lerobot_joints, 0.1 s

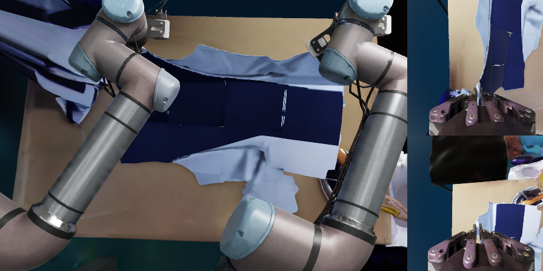R joints 65 -59 60 -99 -93 -113, 731 -504 292, 11 -11 -99, -99 2 -12, 9. L joints 57 -52 50 -92 -83 -121, 735 23 268, 12 7 -99, -99 3 -12, 9. Camera 322 -143 1250, 17 -1 -99, 0 -100 2
{"right_j1.pos": 65.5, "right_j2.pos": -59.1, "right_j3.pos": 59.9, "right_j4.pos": -99.4, "right_j5.pos": -93.2, "right_j6.pos": -112.6, "right_grip.pos": 10, "left_j1.pos": 57.1, "left_j2.pos": -52.0, "left_j3.pos": 50.4, "left_j4.pos": -92.2, "left_j5.pos": -83.5, "left_j6.pos": -120.8, "left_grip.pos": 10}

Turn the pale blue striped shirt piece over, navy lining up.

{"right_j1.pos": 65.4, "right_j2.pos": -59.5, "right_j3.pos": 60.2, "right_j4.pos": -99.3, "right_j5.pos": -93.2, "right_j6.pos": -112.7, "right_grip.pos": 0, "left_j1.pos": 57.2, "left_j2.pos": -51.8, "left_j3.pos": 50.2, "left_j4.pos": -92.1, "left_j5.pos": -83.5, "left_j6.pos": -120.8, "left_grip.pos": 0}
